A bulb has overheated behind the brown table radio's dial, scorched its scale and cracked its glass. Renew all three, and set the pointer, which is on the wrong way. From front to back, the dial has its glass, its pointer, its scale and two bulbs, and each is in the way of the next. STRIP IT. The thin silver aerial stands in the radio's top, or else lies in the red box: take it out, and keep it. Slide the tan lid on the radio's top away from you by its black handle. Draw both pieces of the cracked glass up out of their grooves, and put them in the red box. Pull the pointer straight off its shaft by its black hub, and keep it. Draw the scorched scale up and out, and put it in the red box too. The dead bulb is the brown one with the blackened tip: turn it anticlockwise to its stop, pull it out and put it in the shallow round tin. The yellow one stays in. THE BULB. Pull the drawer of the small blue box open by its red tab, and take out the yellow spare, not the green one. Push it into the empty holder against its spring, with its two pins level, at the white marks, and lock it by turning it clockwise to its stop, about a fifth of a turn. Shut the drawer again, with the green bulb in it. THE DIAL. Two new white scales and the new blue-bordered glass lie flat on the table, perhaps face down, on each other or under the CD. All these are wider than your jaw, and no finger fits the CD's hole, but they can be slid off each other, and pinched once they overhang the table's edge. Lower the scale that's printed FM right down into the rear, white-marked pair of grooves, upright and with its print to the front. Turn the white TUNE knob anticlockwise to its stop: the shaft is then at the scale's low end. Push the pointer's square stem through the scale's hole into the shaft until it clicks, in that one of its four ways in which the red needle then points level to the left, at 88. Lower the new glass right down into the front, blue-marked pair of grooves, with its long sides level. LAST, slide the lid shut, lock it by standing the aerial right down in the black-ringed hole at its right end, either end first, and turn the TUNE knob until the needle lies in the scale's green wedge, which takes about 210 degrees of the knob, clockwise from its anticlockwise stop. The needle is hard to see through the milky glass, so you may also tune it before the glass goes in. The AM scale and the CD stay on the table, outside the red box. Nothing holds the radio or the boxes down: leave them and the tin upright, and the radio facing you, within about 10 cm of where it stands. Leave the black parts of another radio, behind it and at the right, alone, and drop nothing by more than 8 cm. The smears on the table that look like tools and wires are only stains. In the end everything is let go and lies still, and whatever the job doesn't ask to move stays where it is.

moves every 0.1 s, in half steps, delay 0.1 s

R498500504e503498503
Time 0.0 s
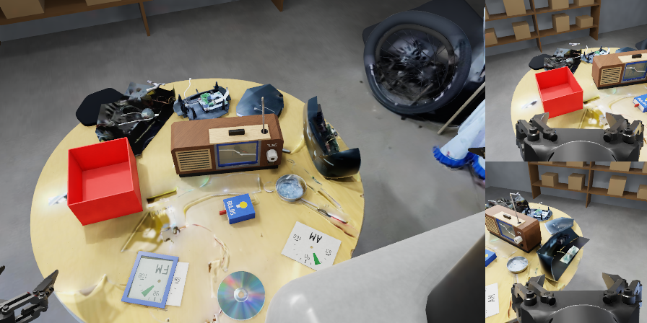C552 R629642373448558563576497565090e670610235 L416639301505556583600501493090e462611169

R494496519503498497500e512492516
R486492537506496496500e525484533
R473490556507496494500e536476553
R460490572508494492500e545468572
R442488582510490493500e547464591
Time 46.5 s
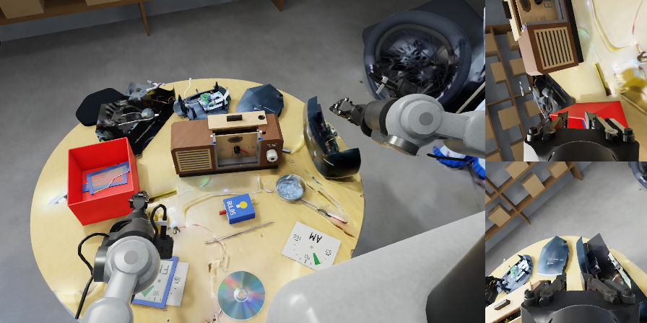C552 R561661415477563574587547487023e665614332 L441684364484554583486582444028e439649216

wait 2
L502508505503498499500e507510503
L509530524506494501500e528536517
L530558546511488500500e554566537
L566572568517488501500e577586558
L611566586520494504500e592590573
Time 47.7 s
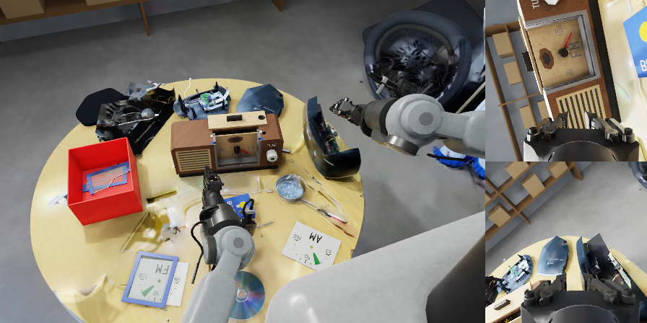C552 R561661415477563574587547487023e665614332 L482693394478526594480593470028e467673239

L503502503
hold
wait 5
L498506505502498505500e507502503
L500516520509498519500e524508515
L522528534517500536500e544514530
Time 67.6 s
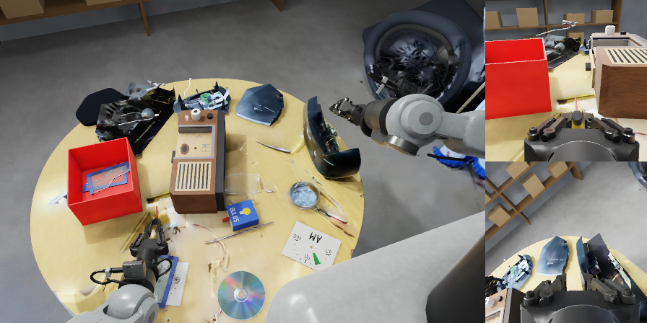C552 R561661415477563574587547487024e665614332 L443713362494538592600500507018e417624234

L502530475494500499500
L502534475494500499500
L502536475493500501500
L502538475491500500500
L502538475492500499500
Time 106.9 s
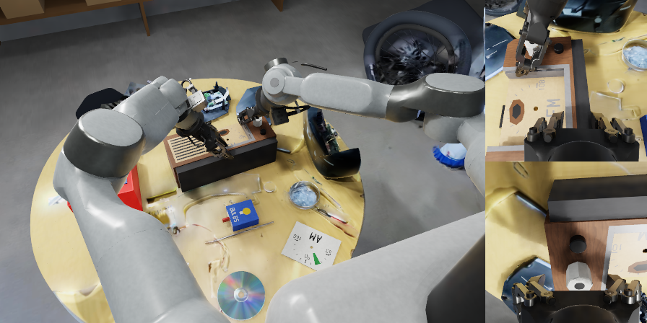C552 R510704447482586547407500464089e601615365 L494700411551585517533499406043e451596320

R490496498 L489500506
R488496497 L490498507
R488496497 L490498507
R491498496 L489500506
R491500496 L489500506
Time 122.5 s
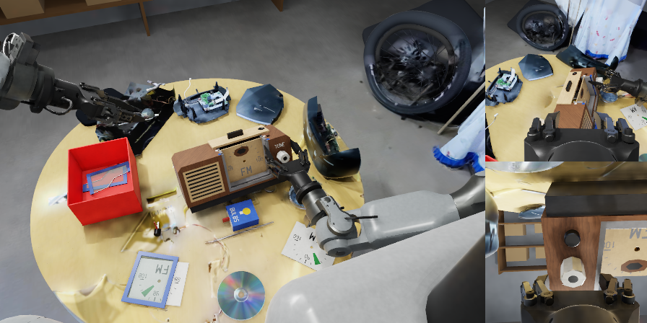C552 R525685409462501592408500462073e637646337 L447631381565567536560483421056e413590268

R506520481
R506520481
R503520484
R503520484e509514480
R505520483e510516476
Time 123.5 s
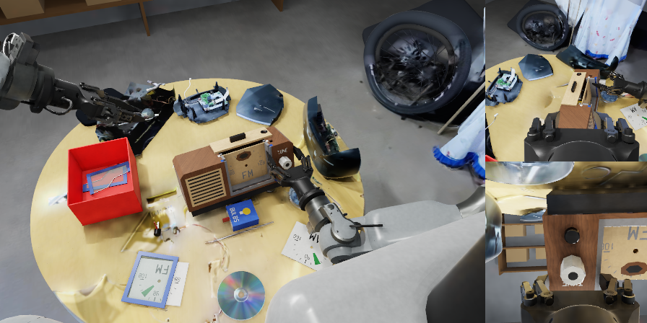C552 R526687406462501592408500462073e640649332 L447631381565567536560483421056e413590268

R501514492
R501514492
R501514492
R501514492
R501514492
R501514494
R500512496
R500512496
R500512496
R500512496
R500512496
R500512496
R500512496
R500512496
R500512496
R500512496
R498512499
R496512505498502499490
R494512508
R495510511496504498490
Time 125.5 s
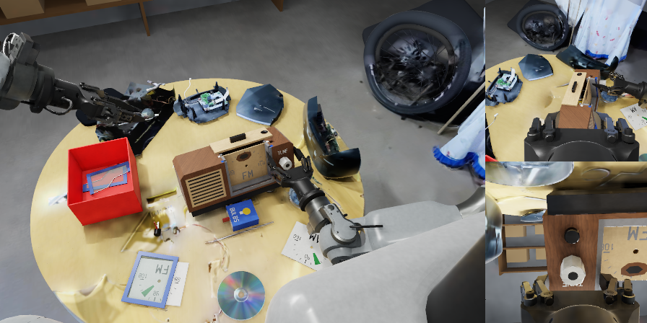C552 R526687406462501593407500462073e639650332 L447631381565567536560483421056e413590268

R494510513e489516491
R494508513498504499490e490518489
R497510512
R497510512498506499490
R498508514498506499490
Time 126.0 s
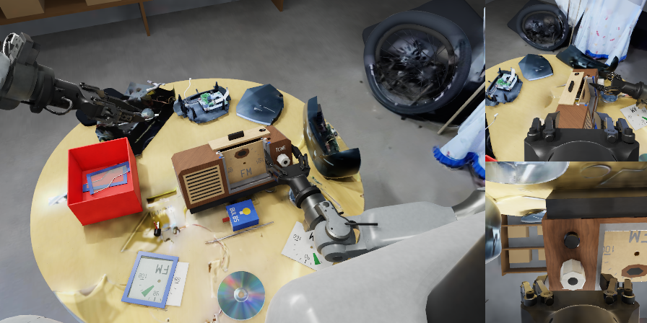C552 R525687408464502593407500464073e637652331 L447631381565567536560483421056e413590268

R497508516
R499508513
R499506513498504499490e493512490
R501506513e491514490
R502508510
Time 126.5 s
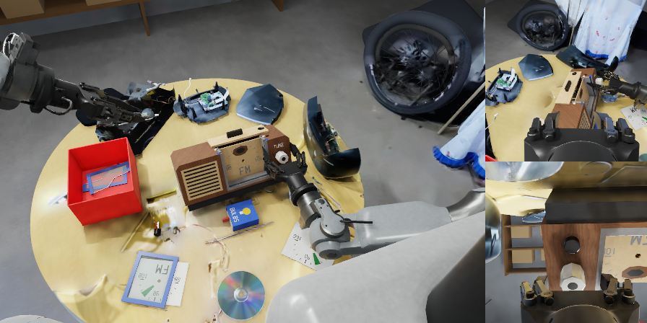C552 R524688411466502594406500466074e635654330 L447631381565567536560483421056e413590268

R501506512498504499490
R501506513498506499490
R501506512
R502506510
R503506508
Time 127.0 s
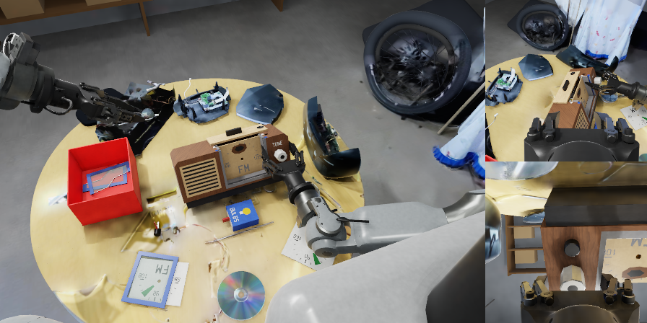C552 R523688412468503595405501468074e634654330 L447631381565567536560483421056e413590268

R504506506
R504506506
R504506506
R504506506
R504506506
R504506506
R504506506
R504506506
R504506506
R504506506
R505506504
R503504503
R501500503500500500490
R498500504
R498500505500496500490
R497498507500494500490
R498498510500492500490
R498498510500494500490
R498498510500494500490
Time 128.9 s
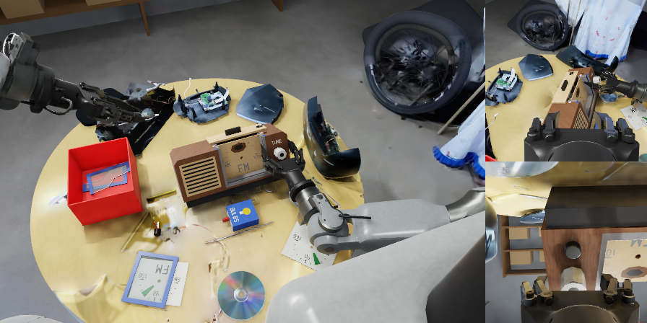C552 R522688413464503593407500464073e636653331 L447631381565567536560483421056e413590268

R496498509500494500490
R498498510501492498490
R498498510503492499490
R498496510503492499490
R498498510500494500490
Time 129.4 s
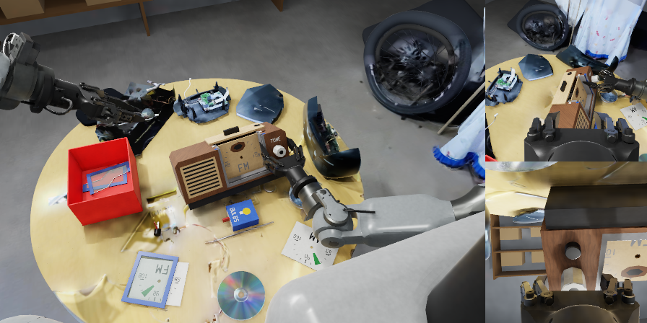C552 R521688415458503591409500458073e638651332 L447631381565567536560483422056e413590268

R498498510500494500490e509498495
R499496508e507500494
R502498505
R503498503
R503498503
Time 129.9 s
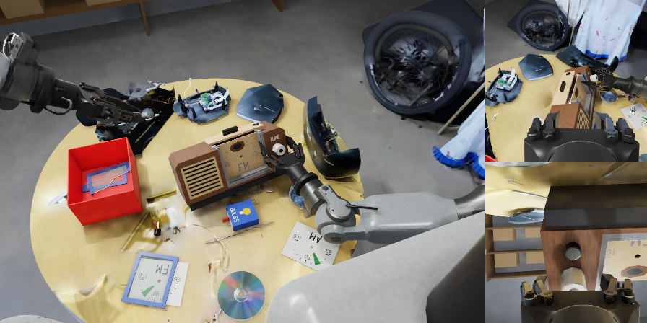C552 R521688416456503589410499455073e638651331 L447631381565567536560483422056e413590268

R501498503
R501498503
R501498503
R501498503
R501498503
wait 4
R502502501
R503506499501502498490
R501506498500506500490
R500508500500510500490
R500506500500510500490
R500506500497510501490
R500506500497510501490
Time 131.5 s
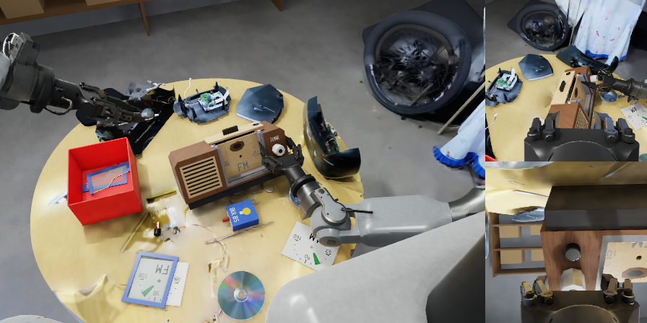C552 R521688416460502592408501460074e636653331 L447631381565567536560483422056e413590268

R499506502497510501490
R501506503497510501490
R502506501497510501490
R502506501497510501490
R502506501497510501490
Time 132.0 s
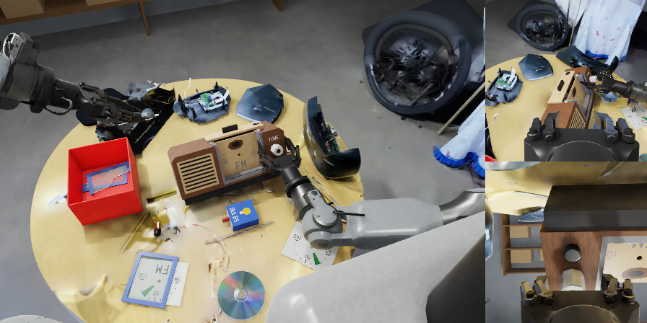C552 R520688416467502594406501467074e632656330 L447631381565567536560483422056e413590268

R503506503497510501490
R503506503497512501490
R504506502497508501490
R504506500
R504506500e500508491
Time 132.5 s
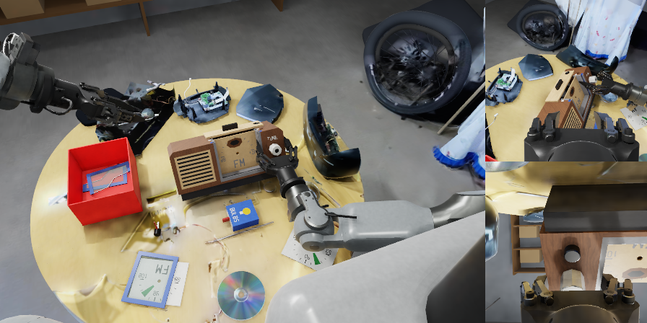C552 R520688417471502596404501471074e628658330 L447631381565567536560483422056e413590268

R504506500
R506506501
R504506500
R504506500
R504506500
R504506500
R504506500
R504506500
R504506500
R504506500
R506506492
R507504484499498502490
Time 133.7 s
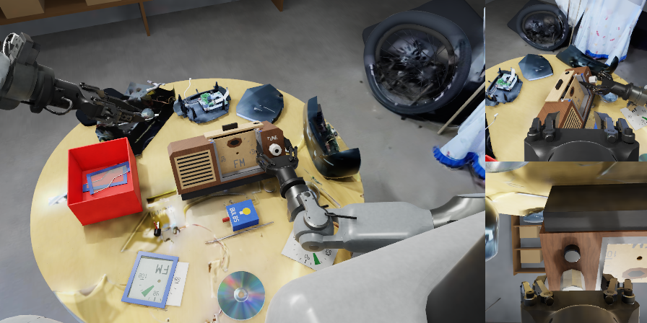C552 R520688416472503596404500472074e629658329 L447631381565567536560483422056e413590268

R508504477
R506504476501496498490
R506504476
R506504476
R506504476
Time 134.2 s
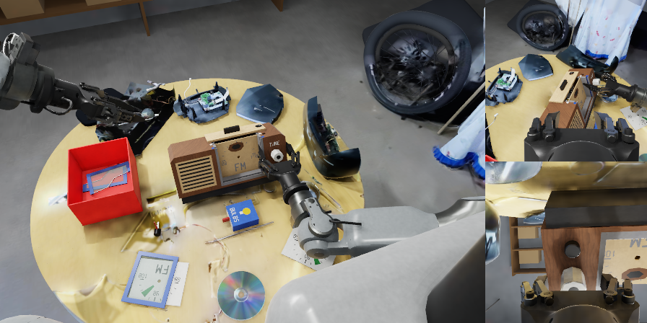C552 R522689411470503596404500470073e631659327 L447631381565567536560483422056e413590268

R508504477
R506506476
R506506476
R505506478
R505506478e513506481
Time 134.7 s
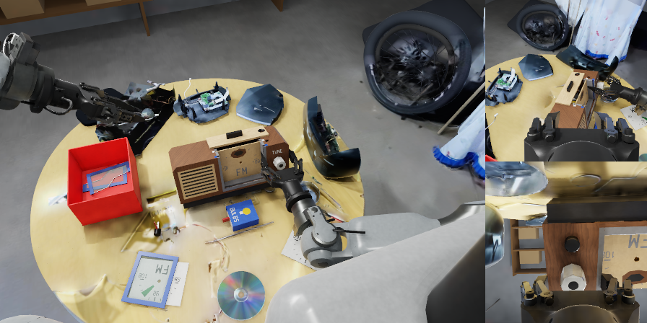C552 R523691406471503596404500471073e632659325 L447631381565567536560483422056e413590268

R505506478e513506480
R506506481
R505502485
R504502486
R504500486
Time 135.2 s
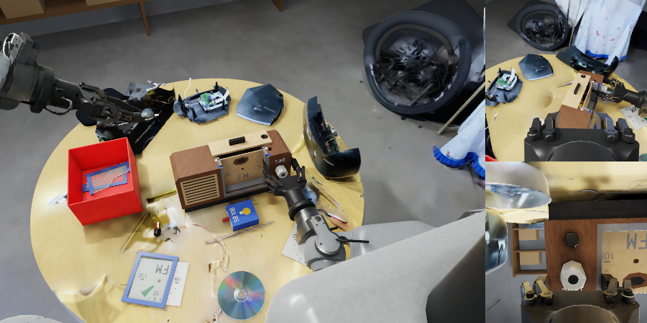C552 R525693402470503595404500470073e634661322 L447631381565567536560483422056e413590268

R503500488
R501496494
R499494497
R499494497
R500496496
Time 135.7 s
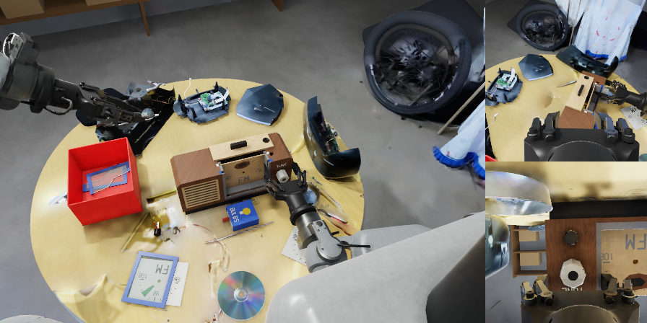C552 R525695400470504595404500470073e634661321 L447631381565567536560483422056e413590268

R500496496
R502496496
R500494496e507502490
R498492499e506502492
R499492502
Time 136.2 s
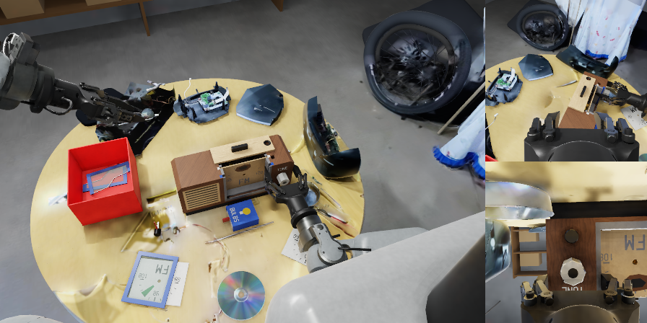C552 R526696398470504595405500470073e634662320 L447631381565567536560483422056e413590268

R499490502
R497490501
R497490501
R499490502
R499490502
R497490501
R497490501
R499490502
R499490502
R497490501
R497490501
R498494504
R497496507502502501490
R497498512502504501490
R495500517500506500490
R494500524
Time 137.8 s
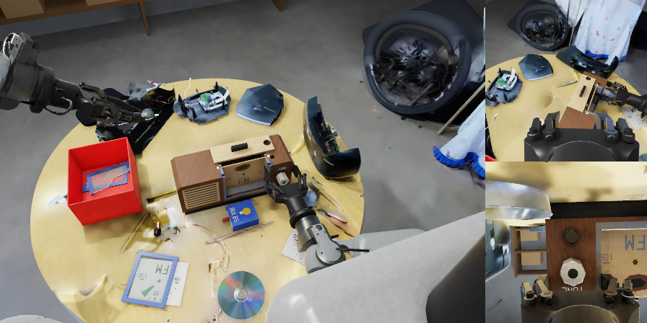C552 R525696399472503596404500472073e633662319 L447631381565567536560483422056e413590268

R495498531
R498498534
R500498535
R499498537
R501498538503504499490
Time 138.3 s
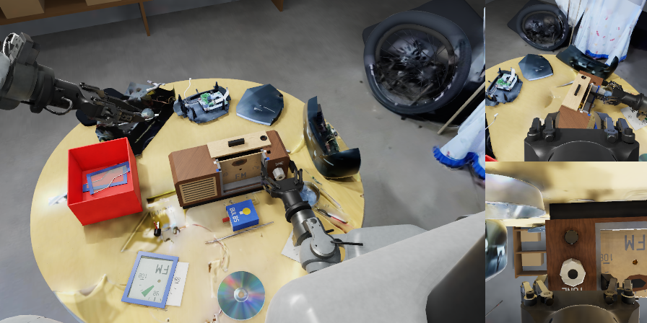C552 R523696404472503596404499472073e630663321 L447631381565567536560483422056e413590268

R501498538e485504504
R501498538501506498490
R504498537
R504498537
R505498539
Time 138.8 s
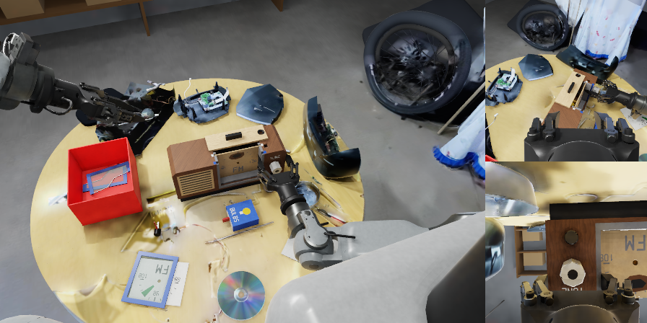C552 R521696410473503596404500473073e627664322 L447631381565567536560483422056e413590268

R505498539
R505498539500506500490
R505498539
R505498539
R506498536
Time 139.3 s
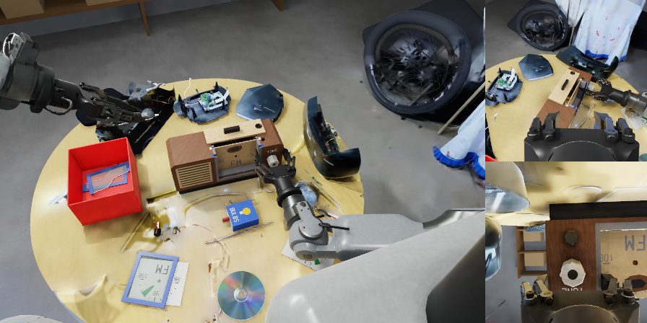C552 R520696416474503597403499474073e625664324 L447631381565567536560483422056e413590268

R509498530
R500500500500500500490
R500500500
hold
hold
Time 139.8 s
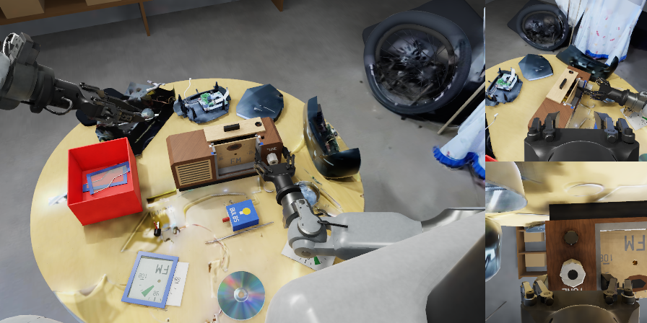C552 R520696416475504597403499475073e624664324 L447631381565567536560483422056e413590268

hold
R500498500500500500517
R500500500500500500517
R500498500500500500515
R497494501502498501505
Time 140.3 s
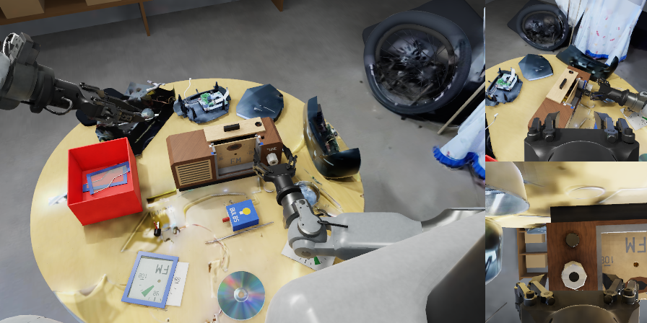C552 R520697416475504597403499475088e624664324 L447631381565567536560483422056e413590268

R497492501
R497492501
R496494500
R496492500
R496492498
R495492498
R494492499
R494492499
R494492499
R494492499
R494490499
R496492500
R496494498
R496494498
R498494499
R497494501
R497494501
R497494501
R497494501
R497494501
R498496499
hold
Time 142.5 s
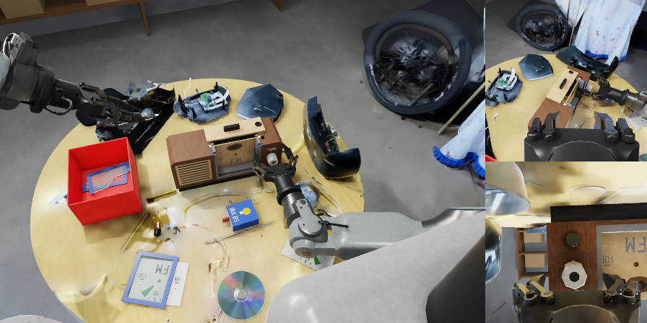C552 R520697416474504597403499474088e625663324 L447631381565567536560483422056e413590268

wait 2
R503498488497500501500e505498498
R513500460490500502500e524494495
R525504428481500505500e544488489
R533506405476500505500e555484485
R534504408477498503500e554482487
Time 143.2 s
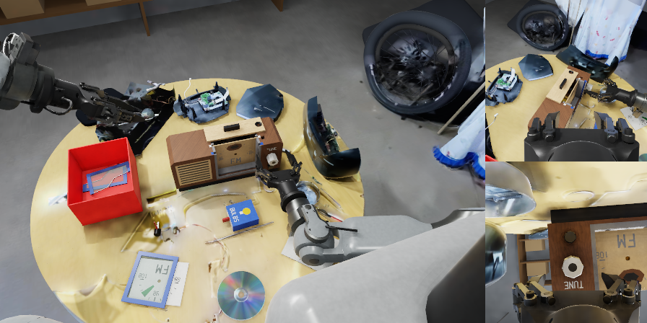C552 R524696405475513596403493475088e630662323 L447631381565567536560483422056e413590268

R525504434484498502500e539486491
R515502472494500499500e518492495
R506502492
R503504499
R503504499
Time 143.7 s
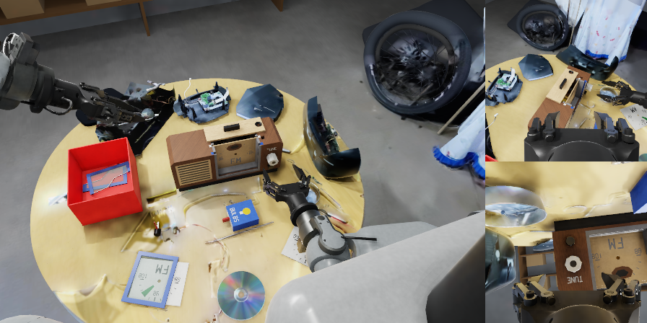C552 R526696396474520594404491475088e636660321 L447631381565567536560483422056e413590268

R503504499
R503504499
R503504499
R503504499
R503504499
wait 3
R502500501e502498501
R503504503497500501500e505496502
R506508507493500501500e508492506
R509508510490498502500e514486508
R511506514489498504500e517482512
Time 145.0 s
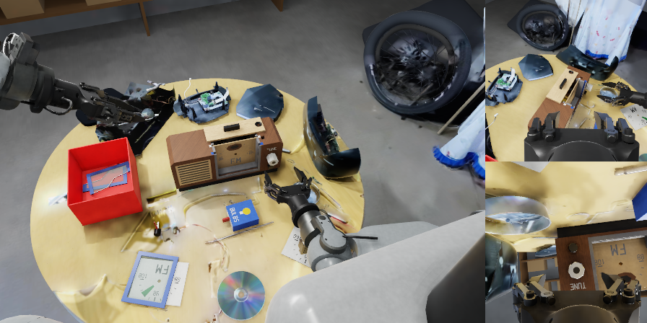C552 R527700396473525593404489475088e637658322 L447631381565567536560483422056e413590268

R516508518489500506500e520480513
R518508519486500507500e522476514
R521508518484500506500e526472516
R524506519483500508500e528468517
R525504518481500509500e530464516
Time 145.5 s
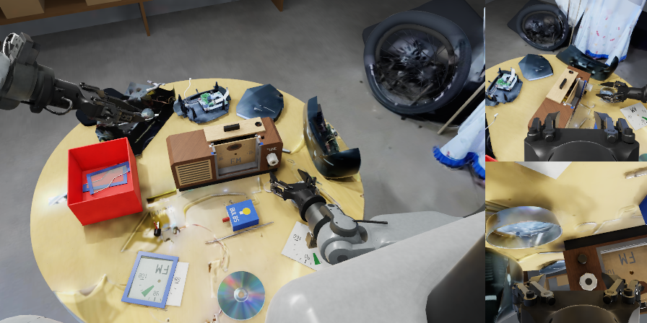C552 R532705398471538588405480477088e643652325 L447631381565567536560483422056e413590268

R527500518480502511500e532462516
R526496516479502513500e533460514
R525492513478504515500e536456513
R526486511478504516500e536452513
R523480508477504518500e537450510
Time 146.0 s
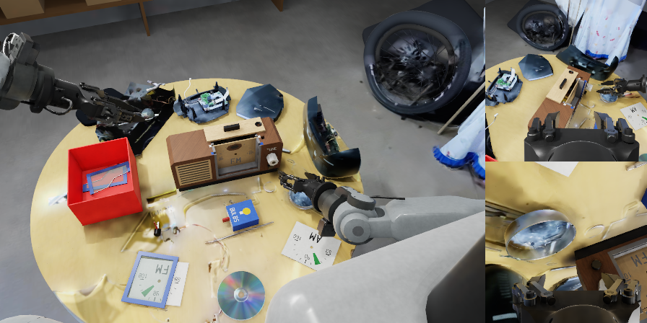C552 R538708399467554578408465485088e651643328 L447631381565567536560483422056e413590268

R526474509479506519500e539446506
R525466507480508522500e539446506
R524462504480508522500e539444502
R521456503480508522500e538442499
R520448504481510524500e537442496
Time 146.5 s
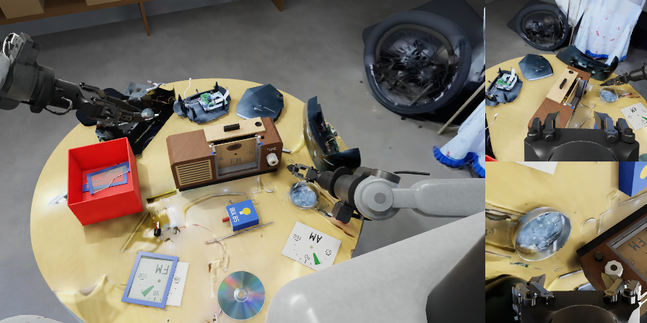C552 R543703397461564566415447502088e660630329 L447631381565567536560483422056e413590268

R518442504481512524500e536442494
R519440502482514525500e535442489
R516434503484514526500e532444486
R517436501485514524500e531444483
R516430503485514524500e530444481
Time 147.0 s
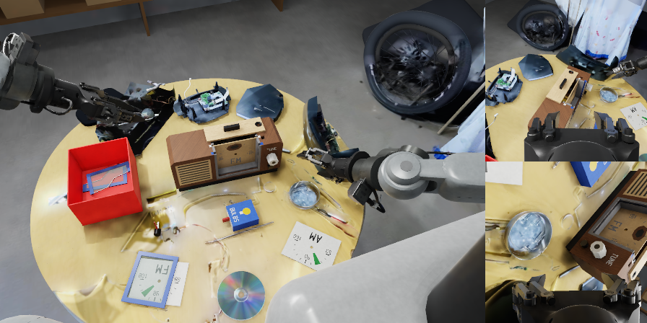C552 R547691396454566559431431523088e668617326 L447631381565567536560483422056e413590268

R514432502487514525500e529448478
R517430505490516524500e526450476
R519434502489516521500e524452476
R516434503489516521500e522454475
R515436505491516520500e519458476
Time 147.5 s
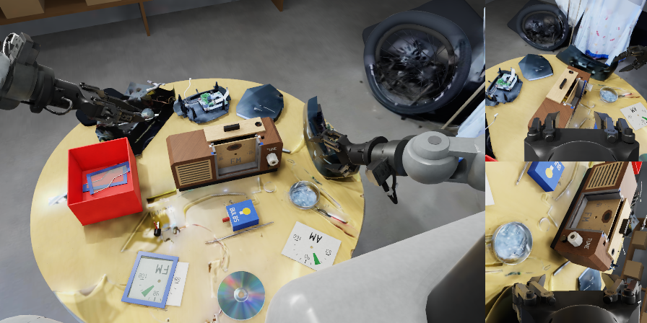C552 R550677394448564556451424542089e674605321 L447631381565567536560483422056e413590268

R515440505492516518500e518462475
R514446502493514516500e515466476
R514450504495514515500e513470475
R514454504496514514500e512474477
R511462500494510513500e510476478
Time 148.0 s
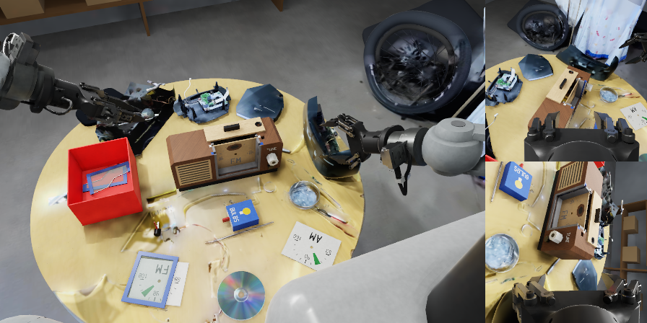C552 R554666394446561558469422554089e678597316 L447631381565567536560483422056e413590268

R510464502497508512500e508480482
R509472504499508508500e506484485
R506480501498506504500e504490491
R502484501e502494495
R499488502e502496496
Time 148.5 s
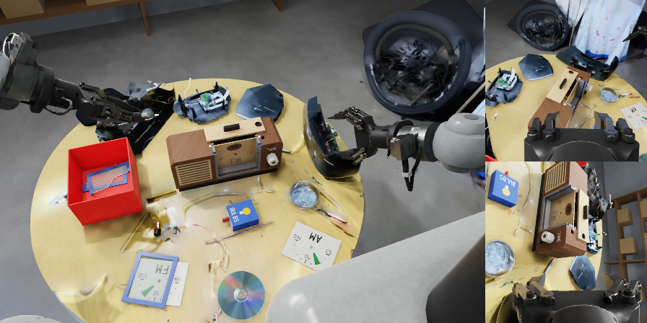C552 R556661394446560559477422558089e679594313 L447631381565567536560483422056e413590269

R497494501
R497494501
R497494501
R497494501
R497494501
R497496501
R498496499
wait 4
L506512511501500503500e503502512
L525544542502506510500e512504542
L558586578505516519500e528508585
L590620603508524527500e547516617
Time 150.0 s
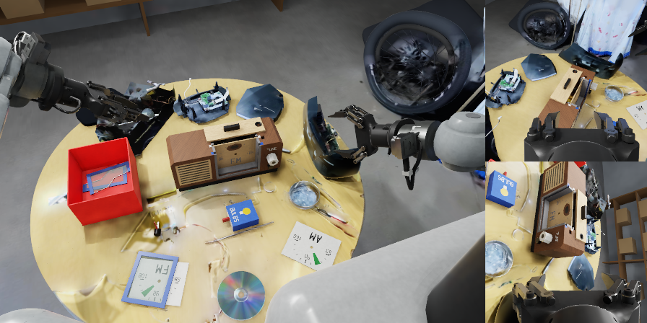C552 R556660394446560559477422558089e679593312 L452639390562570535557490418056e417592278

L614636613512528532500e565524629
L634638612515532531500e581530629
L649628598517534527500e589534620
L643608578517530521500e588532598
L620582555514524513500e573526572
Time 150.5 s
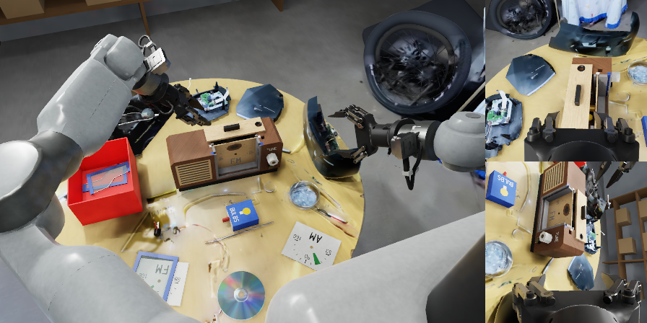C552 R556660394446559560477422558089e679593312 L487670417552580531531516406056e433597305

L575552529509516508500e547516542
L526522511503506503500e520508515
L501506503
hold
hold
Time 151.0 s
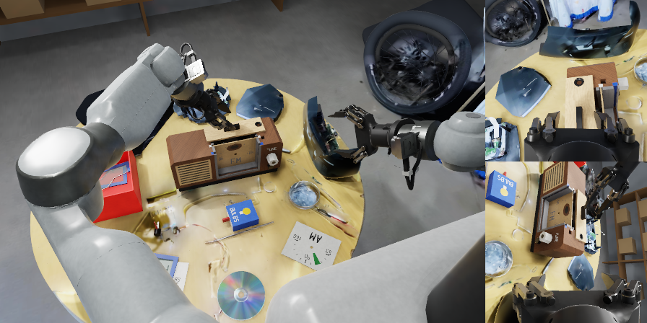C552 R556660394446559560477422558089e679593312 L496676421551580530525520405056e441600313

hold
L502506501500500500485
L502510501500500500485
L500512500500500500474
L500512500502500501482
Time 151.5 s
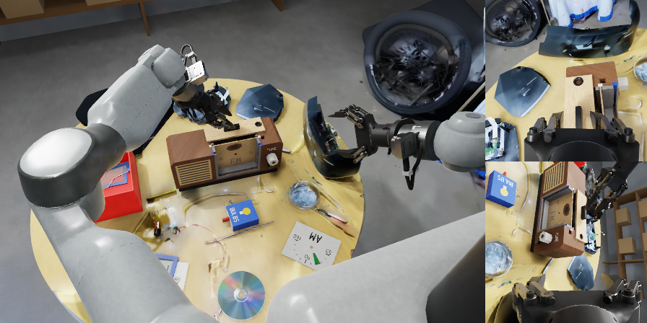C552 R556660394446559560477422558089e679593312 L496677421551580530525520405037e441601313

L500518500502500501486
L501522498500500500495
L497524503
L495522511
L495514517
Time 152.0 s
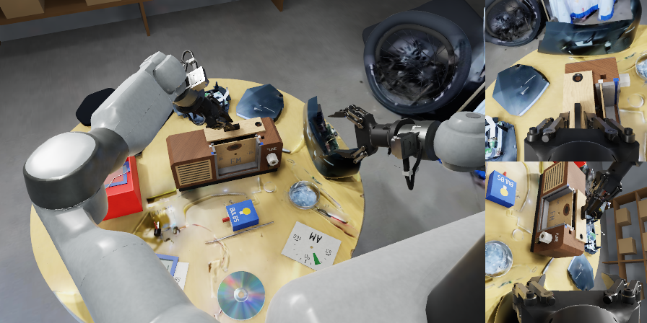C552 R556660394446559560477422558089e679593312 L496682422551580531525521405024e443603313

L493508521
L493502516
L495502507
L496490500
L496478498
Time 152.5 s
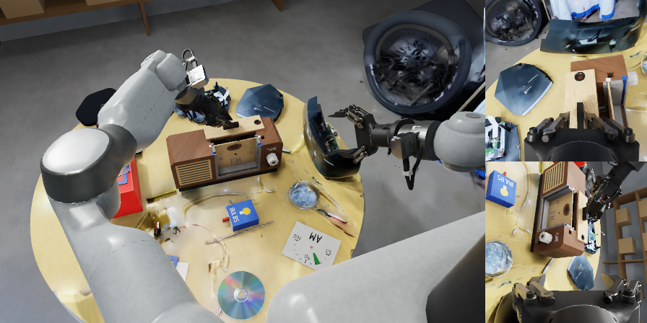C552 R556660394446559560477422558089e679593312 L496682424551580531524520405024e445603316

L498464499500500500494
L499456502500500500494
L499470502
L499488502
hold
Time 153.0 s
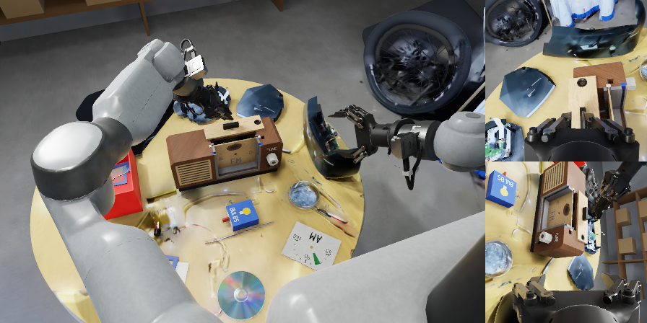C552 R556660394446559560477422558089e679593312 L495676424551580531524521405018e445599315

hold
L495502481491500505500e499490502
L487504440471500516500e502470505
L480498411457498523500e507452510
L486490428467496520500e506458507
L495492467487498510500e503480503
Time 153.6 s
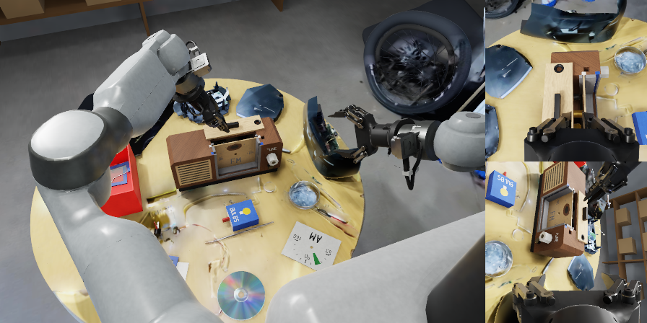C552 R556660394446559560477422558089e679593312 L492676410540591511526500403018e445595316

L499498493
hold
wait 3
L511528505e513514510
L536586512e534546522
L548608506e543558526
